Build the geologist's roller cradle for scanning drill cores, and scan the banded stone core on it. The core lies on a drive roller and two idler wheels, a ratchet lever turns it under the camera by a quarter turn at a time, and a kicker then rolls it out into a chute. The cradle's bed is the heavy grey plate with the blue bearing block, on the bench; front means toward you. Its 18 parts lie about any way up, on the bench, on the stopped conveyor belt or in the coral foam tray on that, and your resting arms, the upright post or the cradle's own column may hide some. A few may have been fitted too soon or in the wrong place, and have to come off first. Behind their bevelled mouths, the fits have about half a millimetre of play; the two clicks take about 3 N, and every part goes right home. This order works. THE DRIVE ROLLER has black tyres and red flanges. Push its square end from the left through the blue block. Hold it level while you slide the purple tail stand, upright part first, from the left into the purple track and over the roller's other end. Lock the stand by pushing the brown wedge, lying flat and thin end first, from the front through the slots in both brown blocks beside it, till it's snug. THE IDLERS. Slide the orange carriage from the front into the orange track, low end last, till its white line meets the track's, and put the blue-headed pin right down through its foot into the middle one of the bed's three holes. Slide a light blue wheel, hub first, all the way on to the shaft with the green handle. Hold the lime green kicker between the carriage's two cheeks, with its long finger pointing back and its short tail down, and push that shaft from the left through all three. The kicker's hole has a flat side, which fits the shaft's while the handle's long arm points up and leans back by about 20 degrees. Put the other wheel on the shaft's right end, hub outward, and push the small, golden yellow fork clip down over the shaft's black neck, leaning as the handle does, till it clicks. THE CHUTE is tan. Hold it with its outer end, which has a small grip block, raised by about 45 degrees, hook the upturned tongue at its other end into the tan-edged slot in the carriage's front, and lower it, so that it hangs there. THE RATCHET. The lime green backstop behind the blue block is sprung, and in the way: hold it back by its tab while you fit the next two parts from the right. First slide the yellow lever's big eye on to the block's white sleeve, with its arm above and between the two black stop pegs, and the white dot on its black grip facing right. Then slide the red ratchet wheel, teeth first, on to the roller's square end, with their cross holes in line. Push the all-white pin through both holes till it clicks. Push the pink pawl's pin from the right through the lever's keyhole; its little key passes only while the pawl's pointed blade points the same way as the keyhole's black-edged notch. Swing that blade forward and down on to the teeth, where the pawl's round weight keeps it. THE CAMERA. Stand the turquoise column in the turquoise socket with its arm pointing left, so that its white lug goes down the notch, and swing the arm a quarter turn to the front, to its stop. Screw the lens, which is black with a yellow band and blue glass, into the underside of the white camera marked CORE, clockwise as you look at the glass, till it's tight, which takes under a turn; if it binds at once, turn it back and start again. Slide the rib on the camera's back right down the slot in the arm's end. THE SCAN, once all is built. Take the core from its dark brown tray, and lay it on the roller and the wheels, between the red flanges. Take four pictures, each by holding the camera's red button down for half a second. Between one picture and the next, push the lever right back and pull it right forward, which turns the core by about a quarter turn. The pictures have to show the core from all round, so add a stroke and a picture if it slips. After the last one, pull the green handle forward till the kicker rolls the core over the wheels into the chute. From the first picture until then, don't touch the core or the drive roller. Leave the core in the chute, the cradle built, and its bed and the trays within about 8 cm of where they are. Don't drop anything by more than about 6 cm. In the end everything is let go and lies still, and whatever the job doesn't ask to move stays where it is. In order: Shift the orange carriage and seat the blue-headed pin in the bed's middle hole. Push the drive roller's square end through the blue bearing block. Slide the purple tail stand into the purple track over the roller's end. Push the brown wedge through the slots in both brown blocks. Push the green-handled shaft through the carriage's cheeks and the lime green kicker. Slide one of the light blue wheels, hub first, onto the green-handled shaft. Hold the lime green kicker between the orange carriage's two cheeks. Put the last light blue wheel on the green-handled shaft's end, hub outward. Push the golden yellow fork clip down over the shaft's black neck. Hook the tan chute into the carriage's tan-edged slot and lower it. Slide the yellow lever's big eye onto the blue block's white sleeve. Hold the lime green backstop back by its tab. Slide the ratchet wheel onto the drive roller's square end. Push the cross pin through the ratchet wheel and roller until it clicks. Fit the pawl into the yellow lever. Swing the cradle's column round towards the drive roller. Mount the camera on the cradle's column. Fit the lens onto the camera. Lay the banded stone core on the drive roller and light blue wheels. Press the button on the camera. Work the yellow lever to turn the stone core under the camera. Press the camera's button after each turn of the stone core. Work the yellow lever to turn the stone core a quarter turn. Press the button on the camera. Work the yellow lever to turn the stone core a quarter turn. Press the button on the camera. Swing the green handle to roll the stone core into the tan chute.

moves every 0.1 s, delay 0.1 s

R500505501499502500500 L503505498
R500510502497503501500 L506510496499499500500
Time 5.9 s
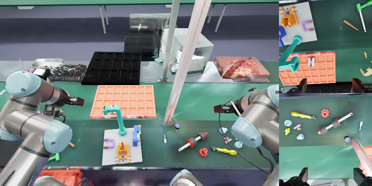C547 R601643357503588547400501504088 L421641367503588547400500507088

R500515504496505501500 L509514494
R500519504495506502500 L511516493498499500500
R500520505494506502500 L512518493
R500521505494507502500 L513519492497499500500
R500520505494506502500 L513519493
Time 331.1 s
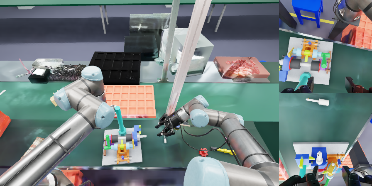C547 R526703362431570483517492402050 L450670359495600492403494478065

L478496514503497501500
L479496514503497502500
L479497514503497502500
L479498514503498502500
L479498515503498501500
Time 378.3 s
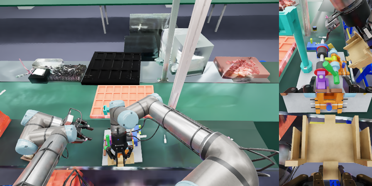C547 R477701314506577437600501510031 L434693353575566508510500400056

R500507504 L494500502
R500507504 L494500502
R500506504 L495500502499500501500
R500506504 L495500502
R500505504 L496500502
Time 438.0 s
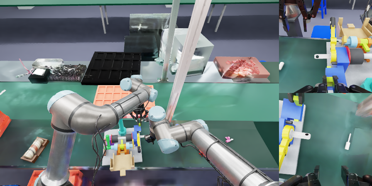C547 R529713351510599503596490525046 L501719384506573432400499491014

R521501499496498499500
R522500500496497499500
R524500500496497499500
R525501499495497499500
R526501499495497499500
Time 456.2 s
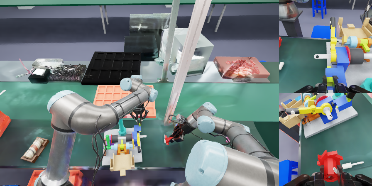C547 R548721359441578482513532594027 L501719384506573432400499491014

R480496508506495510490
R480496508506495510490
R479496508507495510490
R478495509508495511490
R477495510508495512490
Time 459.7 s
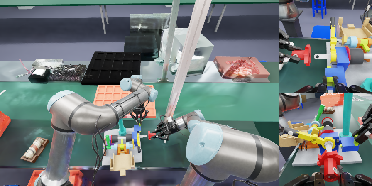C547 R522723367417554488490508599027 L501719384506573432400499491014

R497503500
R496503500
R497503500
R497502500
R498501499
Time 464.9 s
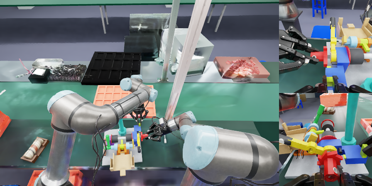C547 R509724366417554489490506599027 L501719384506573432400499491014

R496500500
R496500500
R496500500
R496500500
R496500500
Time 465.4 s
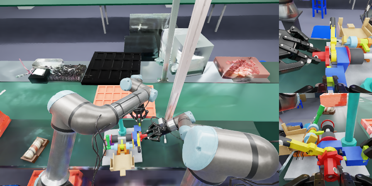C547 R508724366417554489490506599027 L501719384506573432400499491014

R497500500
R497500500
R497500499
R497500499
R498500499
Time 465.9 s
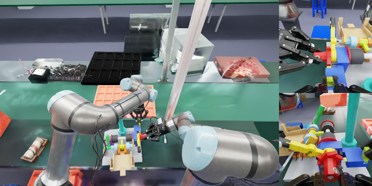C547 R507725366417554489491506599027 L501719384506573432400499491014

R498500499
R498500500
R498500500
R498500500
R498500500
R498500500
R498500500
R498500500
R498500500
R498500500
R498500500
R498500500
R498500500508501501490
R499500500516501501490
R499500500524501502490
R499500501529501502490
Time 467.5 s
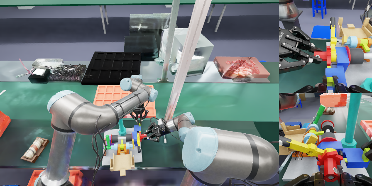C547 R507725365416554495491495600027 L501719384506573432400499491014

R499500501532500502490
R499499501533500502490
R499499501533500502490
R499499501534500502490
R499499501534500502490
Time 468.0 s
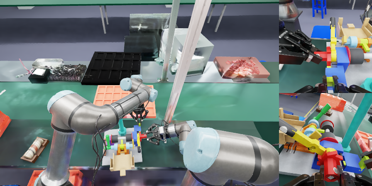C547 R507725366415551511492467594027 L501719384506573432400499491014

R500500500500500500490
hold
R501499499497500500490
R500497504497500500490
R500497504
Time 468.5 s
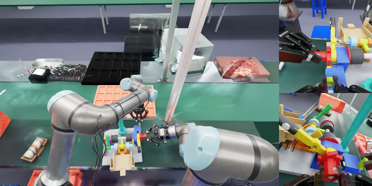C547 R507724366414551511492466594027 L501719384506573432400499491014

R500497504
R500498503
R501498503
R501498503
R500498503
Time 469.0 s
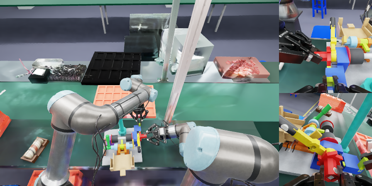C547 R507724366414551510492467594027 L501719384506573432400499491014

R500498503
R501498503
R501498503
R501498503
R501498503502500500490
R501498502503501500490
R501498502505501500490
R501498502507501500490
R501498502509501501490
R501498503510500501490
R501498503510500501490
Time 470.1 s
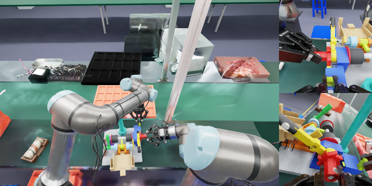C547 R507724366414550514492461592027 L501719384506573432400499491014

R501498503511500501490
R501498503511500501490
R501498502511500501490
R501498502511500501490
R501498502511500501490
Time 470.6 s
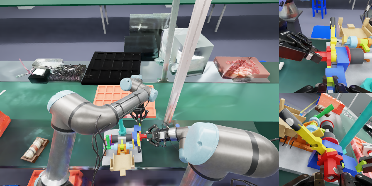C547 R507724366414547519493452587027 L501719384506573432400499491014

R501498503511500501490
R501498503511500501490
R501498503511500501490
R501498502511501501490
R501498502511501501490
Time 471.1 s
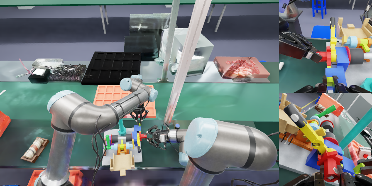C547 R507724366413544522493444583027 L501719384506573432400499491014

R500500500500500500490
hold
hold
hold
hold
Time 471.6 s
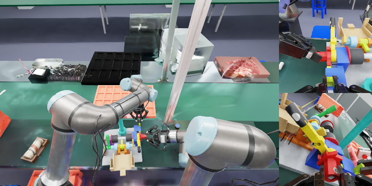C547 R507724366413544523493444583027 L501719384506573432400499491014

hold
hold
hold
hold
hold
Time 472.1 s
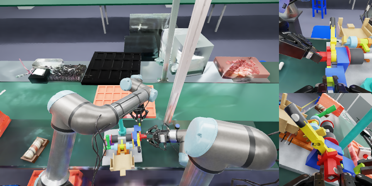C547 R507724366413545522493445583027 L501719384506573432400499491014

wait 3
R500500500501500500514
R500500500501500500510
R500500500501500500510
R500500500501500500510
R500500500501500500505
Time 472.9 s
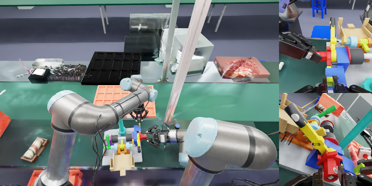C547 R507724366413545522493445583037 L501719384506573432400499491014

hold
hold
hold
hold
hold
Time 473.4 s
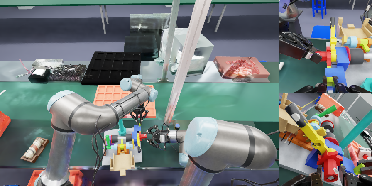C547 R507724366413544523493444582037 L501719384506573432400499491014

R506497499
R511494497
R516492496
R519490495
R516491495499500500500
R517492495495504499500
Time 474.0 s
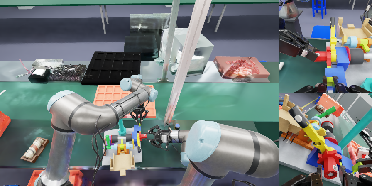C547 R511722365413544522493444582037 L501719384506573432400499491014

R518494495492507497500
R519494494489510496500
R520497495485514495500
R519498495482517494500
R519500495480521494500
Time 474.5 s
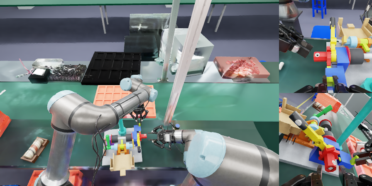C547 R516721364417550525499453588037 L501719384506573432400499491014

R519501496480523493500
R519501496480525494500
R519501496480526494500
R518501496481527494500
R517501495482528495500
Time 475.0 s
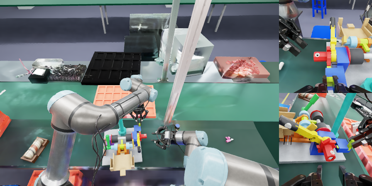C547 R523721363430563534521474594037 L501719384506573432400499491014

R517501495483529495500
R517501496484530496500
R518501496486530497500
R518501496487531497500
R518501496488531498500
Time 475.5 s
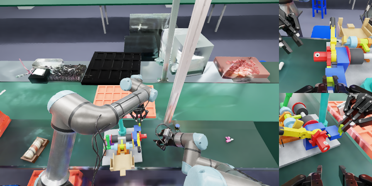C547 R528722362445572542549487586037 L501719384506573432400499491014

R518501496489532498500
R518501496490533499500
R518501496491533499500
R518501495493533500500
R517501496494532500500
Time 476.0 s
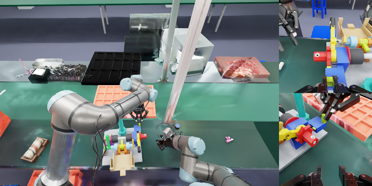C547 R533723361462578550575494566037 L501719384506573432400499491014

R514500496496525500500
R513500497497524501500
R512500497498523501500
R511500497499521501500
R511500497500521501500
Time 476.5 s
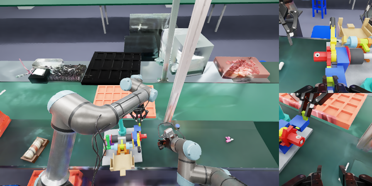C547 R537723360474580555588496547037 L501719384506573432400499491014

R510500497500520501500
R510500497500519501500
R509500498500517501500
R508500498501515501500
R507500498501514502500
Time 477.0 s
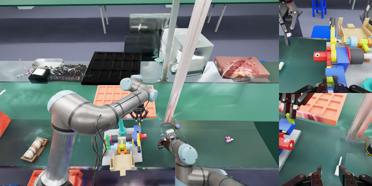C547 R540723359485579559596497528037 L501719384506573432400499491014

R507500498501513502500
R506500498501512502500
R506500498501511501500
R505500499501510501500
R504500499501508501500
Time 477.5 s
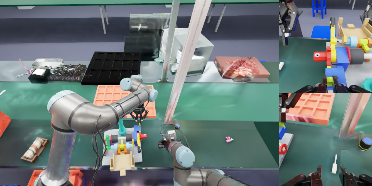C547 R542723359491578561599499517037 L501719384506573432400499491014

R504500499501507501500
R504500499501507501500
R504500499501507501500
R504500499501508501500
R504500499502508501500
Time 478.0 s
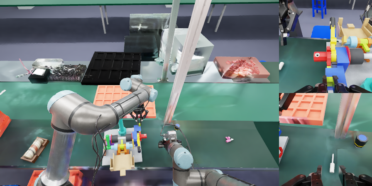C547 R543723358495578563600500508037 L501719384506573432400499491014

R504500499502508501500
R504500499502508501500
R504500499502508501500
R503500499501507501500
R502500499501505500500
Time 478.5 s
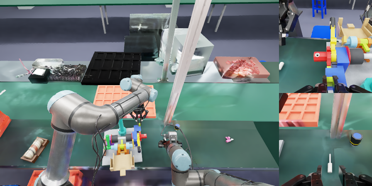C547 R545723358499577564600501500037 L501719384506573432400499491014

R501500499500503500500
hold
hold
hold
hold
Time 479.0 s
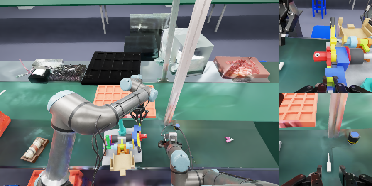C547 R545723358501577564600501498037 L501719384506573432400499491014

hold
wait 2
R500506502
R501511505
R501512505
R501516506
